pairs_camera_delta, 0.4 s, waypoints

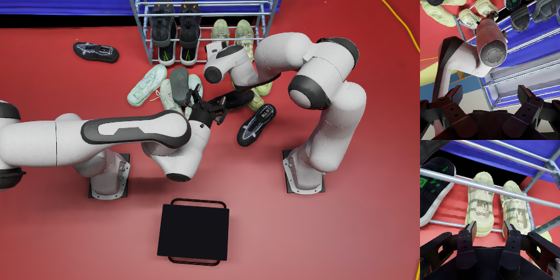R 63 -404 1318, 16 -50 85, 95 -15 -26, 43. L 6 -161 947, 29 -81 51, -86 -45 -23, 85. Camera 1293, 1 -32 -95

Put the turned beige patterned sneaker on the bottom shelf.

R: position x=+2 y=+52 z=-88 rotation rx=-9.6 ry=-3.8 rz=+5.5 grip=+42 | L: position x=+0 y=+0 z=+0 rotation rx=+0.1 ry=+0.0 rz=-0.1
